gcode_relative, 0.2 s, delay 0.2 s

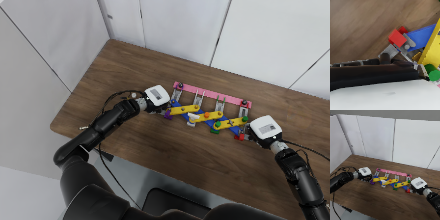R 418 -175 30, 0 0 -100, 71 70 0, 20, tips -45 139 166, -42 173 165, -39 122 101, -55 121 97, -76 122 92. L 416 239 30, 0 0 -100, 71 -71 0, 19, tips 28 138 174, 26 173 173, 27 120 107, 46 120 106, 67 124 106. Camera 56 99 807, 42 13 -90, 31 -95 0

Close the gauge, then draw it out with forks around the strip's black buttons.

T1 G91 G1 X5.5 Y-0.2 Z0.8 A0.0 B0.0 C0.0 S0.0
T2 G91 G1 X5.4 Y-0.1 Z0.1 A0.0 B0.0 C0.0 S0.0
